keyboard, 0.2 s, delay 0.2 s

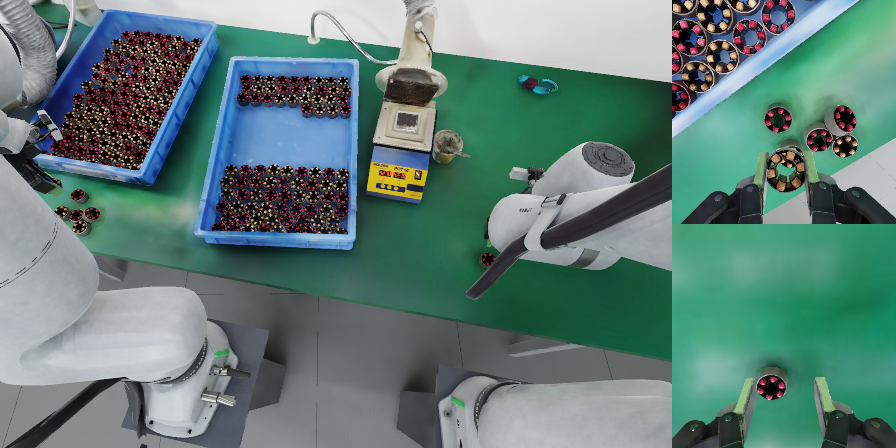R 375 766 290, 0 100 1, 98 0 -17, 55. L -666 738 425, 4 100 -1, 71 -3 -71, 34. Camera 831, 0 91 40, 100 0 0

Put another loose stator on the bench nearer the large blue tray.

R> d22 r5 w12 L> d29 r1 w6 i1 q1 x34
